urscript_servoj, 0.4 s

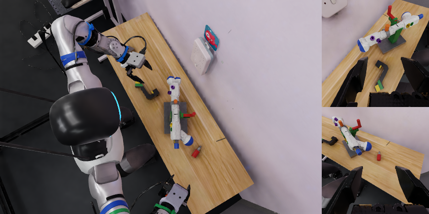R joints 18 -117 51 -22 73 -47 11, 203 -213 211, 63 54 -56, 65 -76 0, 60. L joints -43 110 -92 -21 -67 -26 -20, 205 214 208, 56 -54 -63, -72 -70 -3, 60. Camera 148 -161 1067, 8 26 -96, 95 -30 0
servoj([0.3145, -2.0422, 0.8856, -0.3805, 1.2727, -0.8253, 0.1945]) # right
rq_move(65) # right
servoj([-0.7481, 1.9150, -1.6000, -0.3583, -1.1632, -0.4530, -0.3487]) # left
rq_move(63) # left

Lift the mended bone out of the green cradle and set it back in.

servoj([-0.6845, 1.9010, -1.7002, -0.2872, -1.2397, -0.6660, -0.3425]) # left
